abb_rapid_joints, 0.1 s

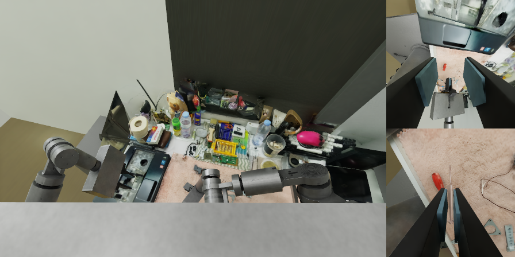R joints 137 -104 -18 66 51 -60 -139, 258 -3 90, 0 18 -98, 80 -59 -10, 7. L joints -88 -93 116 -121 -20 110 -119, 291 240 194, -3 -41 -91, 100 -9 0, 34. Torso joints 12. Base. Camera 72 1 875, 56 0 -83, 0 -100 1
T_ROB_R: MoveAbsJ [136.7,-103.9,-18.1,65.7,51.2,-60.2,-139.3], vmax, fine, tool0;
T_ROB_R: g_MoveTo 6.7;
T_ROB_L: MoveAbsJ [-88.3,-93.2,116.2,-120.8,-20.2,110.2,-119.4], vmax, fine, tool0;
T_ROB_L: g_MoveTo 34.1;
Set_torso [12.5];
Set_base [0.0,0.0,0.0];

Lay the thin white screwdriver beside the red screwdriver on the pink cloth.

T_ROB_R: MoveAbsJ [138.1,-104.9,-23.6,64.4,53.0,-57.7,-144.8], vmax, fine, tool0;
T_ROB_R: g_MoveTo 3.7;
T_ROB_L: g_MoveTo 34.0;
